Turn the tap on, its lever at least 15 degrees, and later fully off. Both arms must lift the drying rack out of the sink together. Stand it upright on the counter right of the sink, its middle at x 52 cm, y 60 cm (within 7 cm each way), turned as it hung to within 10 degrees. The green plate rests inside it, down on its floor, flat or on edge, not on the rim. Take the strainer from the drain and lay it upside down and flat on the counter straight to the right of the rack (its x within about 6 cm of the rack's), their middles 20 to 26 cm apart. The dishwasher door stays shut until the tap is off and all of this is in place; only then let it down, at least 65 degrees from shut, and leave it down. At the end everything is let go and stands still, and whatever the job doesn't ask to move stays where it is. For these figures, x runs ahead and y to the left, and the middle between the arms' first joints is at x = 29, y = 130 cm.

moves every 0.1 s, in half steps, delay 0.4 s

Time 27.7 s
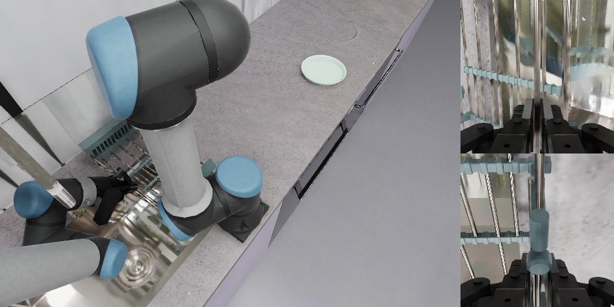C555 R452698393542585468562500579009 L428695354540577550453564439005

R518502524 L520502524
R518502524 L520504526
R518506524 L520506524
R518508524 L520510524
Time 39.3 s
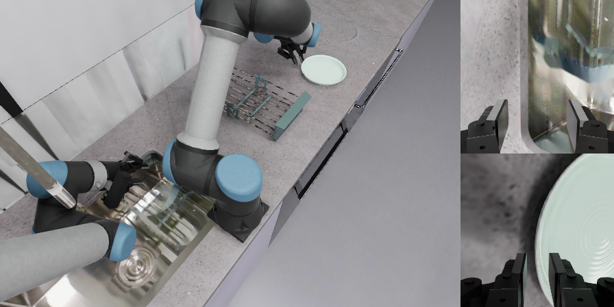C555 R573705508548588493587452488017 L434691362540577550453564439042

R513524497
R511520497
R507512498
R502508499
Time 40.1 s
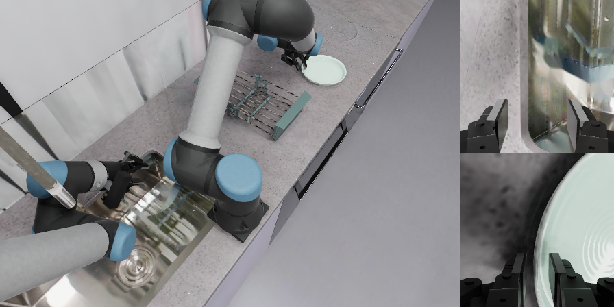C555 R577713507548588493587452487017 L434691362540577550453564439042

R500500500500500500490
R500498500500500500494
R500488500500500500494
R500480500500500500494
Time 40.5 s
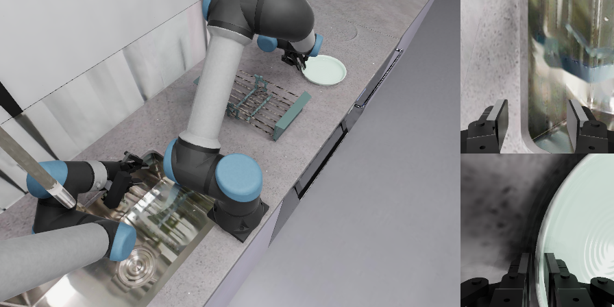C555 R577713507548588493587452488008 L434691362540577550453564439042

R500472500
R499468502
R499464502
R501464502
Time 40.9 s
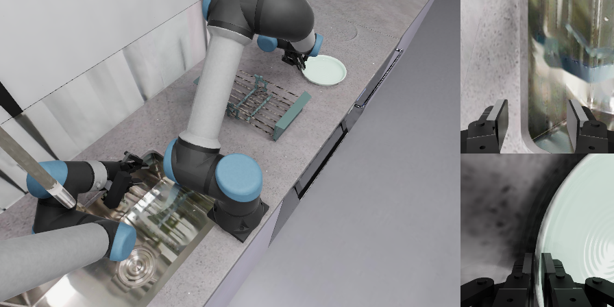C555 R577712507548588493587452488006 L434691362540577550453564439042

R501464502
R501464504
R501472504
R501480504
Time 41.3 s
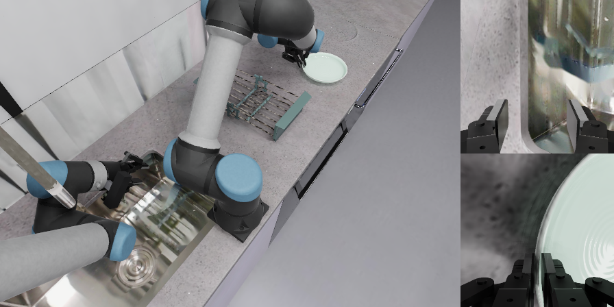C555 R577708507548588493587452488006 L434691362540577550453564439042

R499488504
R499488504
R499492502
R499496502
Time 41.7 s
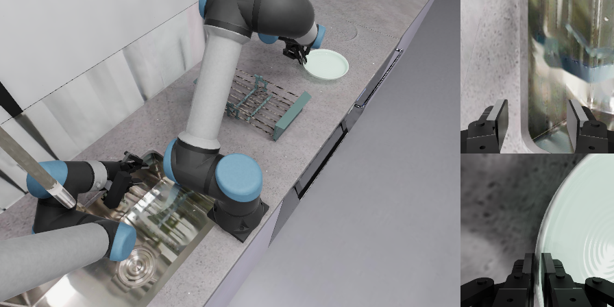C555 R577705507548588493587452488006 L434691362540577550453564439042

hold
hold
hold
hold
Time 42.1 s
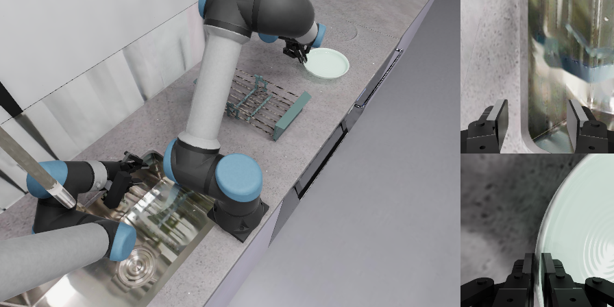C555 R577703507548588493587452488006 L434691362540577550453564439042

R490496497
R470484489502506501494
R438470476504512499494
R409456462506520500494
R384446447509524498494
R368440430511528499494
R360438413511528497494
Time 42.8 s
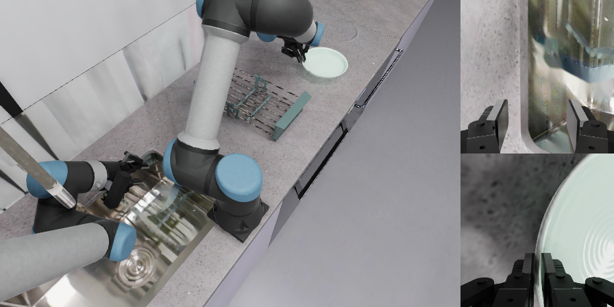C555 R574701506548588493586452486006 L434691362540577550453564439042

R360440401512530495494
R364444391512532495494
R374452386512532493494
R389460384512528495494
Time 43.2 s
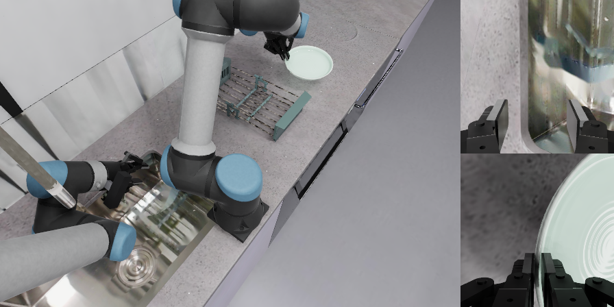C555 R553691496547588491583453469006 L434691362540577550453564439042

R406470391510524493494
R427478405510522494494
R446486427505516495494
R468492452503510497494
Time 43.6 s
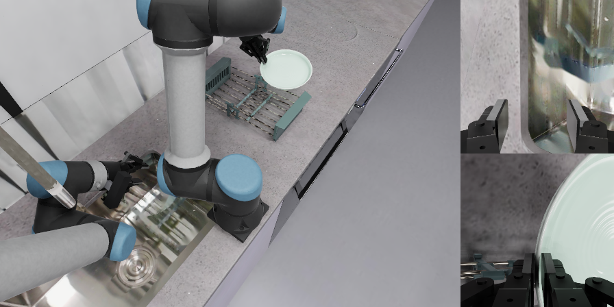C555 R528681476548587489573453450006 L434691362540577550453564439042

R486498477
R498502493
R501504498
R501504498
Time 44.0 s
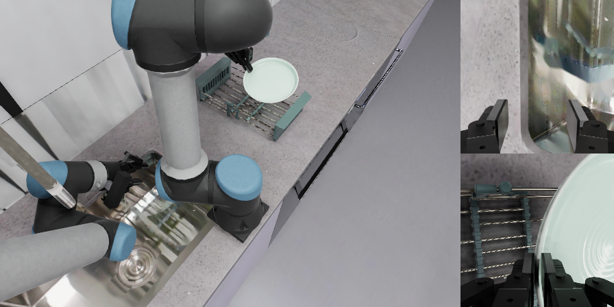C555 R515677460549586487564454439006 L434691362540577550453564439042

R501504498
R501504498
hold
R501514498
R501524498
R502532499500502500494
R502530499
R502532499
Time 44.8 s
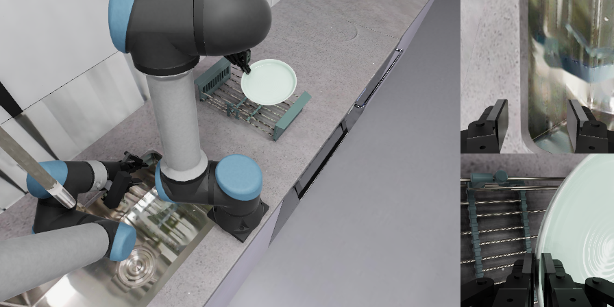C555 R514677459550586487563454438006 L434691362540577550453564439042

R502532501
R502532501
R502532499
R501532498
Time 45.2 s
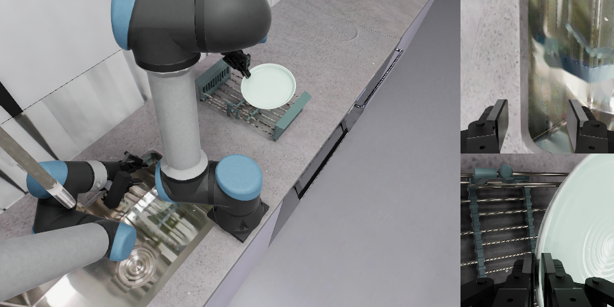C555 R514682458550586487563454437006 L434691362540577550453564439042

R502532499
R502532501
R502532501
R500532500
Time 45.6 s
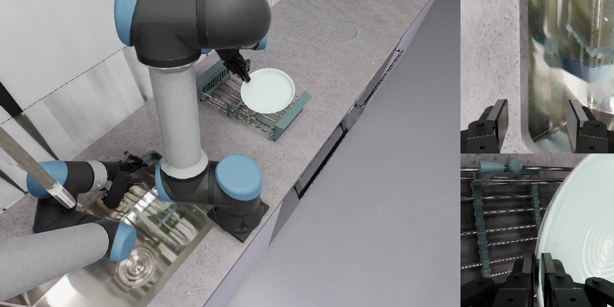C555 R514687458550586487563454437006 L434691362540577550453564439042

R501532498
R501522498
R501510498
R496502493
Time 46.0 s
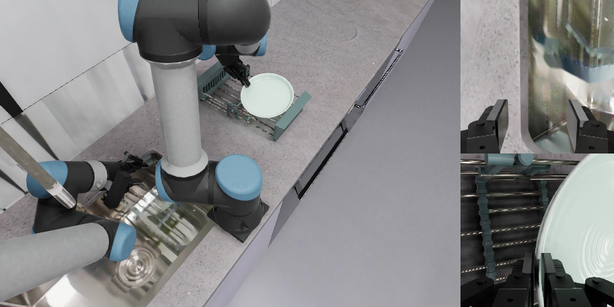C555 R515693459550586487563454437006 L434691362540577550453564439042

R491502487
R488502484499502502494
R486502484
R491510489492502508494
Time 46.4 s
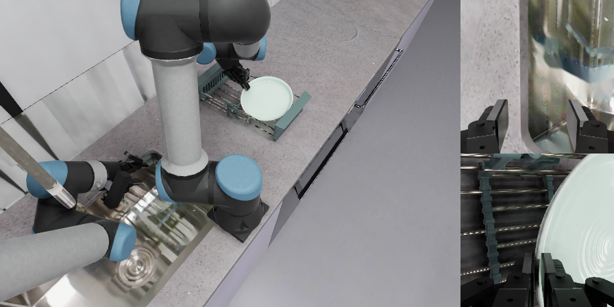C555 R514696458550586487563454437006 L434691362540577550453564439042

R495518495484500514494
R500522500476500518494
R500524500476500518494
R500522500479500517494
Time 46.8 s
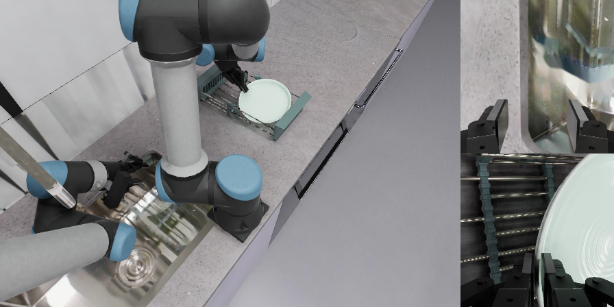C555 R513697456549586485563454437006 L434691362540577550453564439042

R500522500484500514494
R502518501487500511494
R502518501489500509494
R502518501489502509494
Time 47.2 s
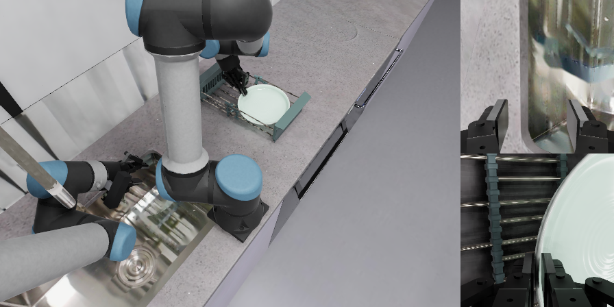C555 R512700455540588473568452444006 L434691362540577550453564439042

R502518501489502509494
R501512502494502507494
R501504502
hold
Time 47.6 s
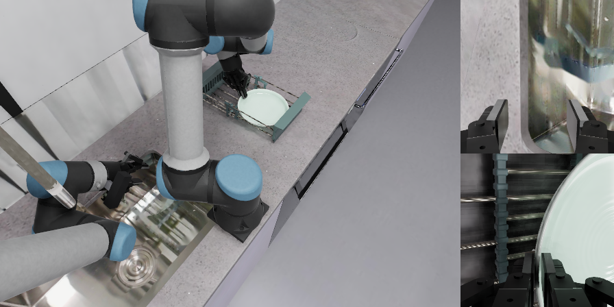C555 R512704455534588466571453448006 L434691362540577550453564439042

hold
R505504505502500499494
R508508508505500497494
R506508508
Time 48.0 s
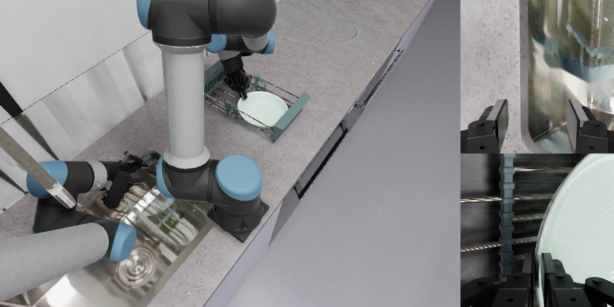C555 R512706455530588463572453449006 L434691362540577550453564439042

R503504503
R502502501498500499514
R502502501500500500512
R497492503500500500512
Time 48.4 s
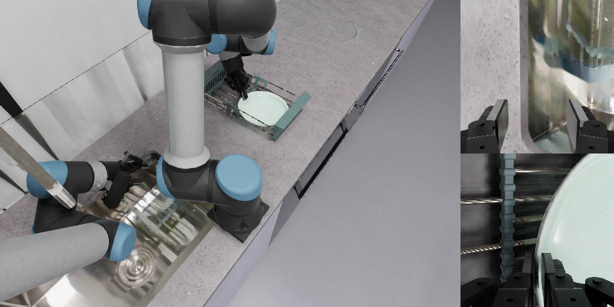C555 R513706456531588464572453449006 L434691362540577550453564439042

R494482507
R491474510
R490474512
R490472512501500498514
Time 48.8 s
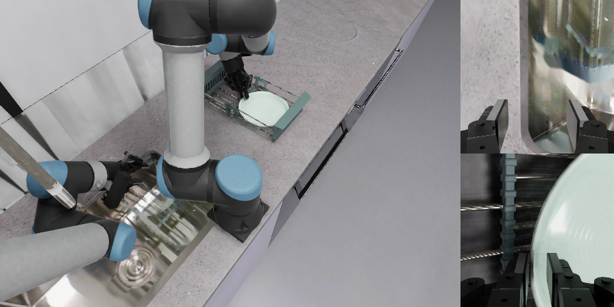C555 R513707456532588464572453449016 L434691362540577550453564439042

R491470510501500498514
R494468507500500500514
R495466505
R496466505
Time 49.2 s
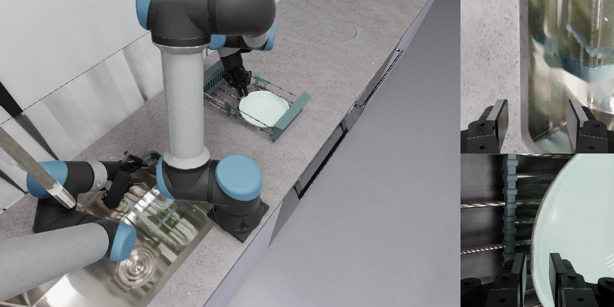C555 R512703458532588464572453449018 L434691362540577550453564439042

R497466503
R497468503
R497466503
R497478503
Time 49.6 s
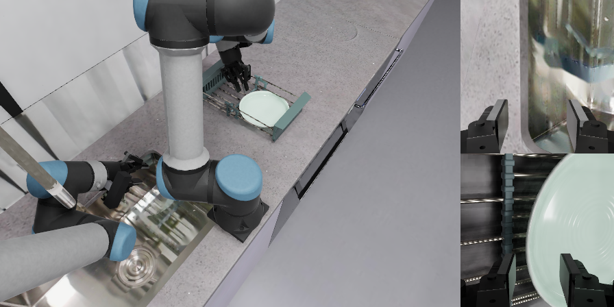C555 R511698458532588464572453449032 L434691362540577550453564439042

R497488503
R497496503
R498496501
R498496501
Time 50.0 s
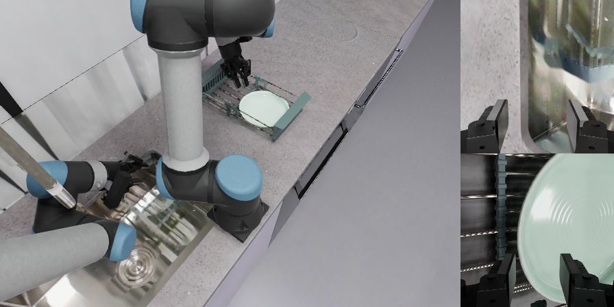C555 R511693459532588464572453449032 L434691362540577550453564439042

R498496501
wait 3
L491510489497496495500
L463534452488486484500
L432564402476476466500
L413576351465466453500
L414568316462460444500
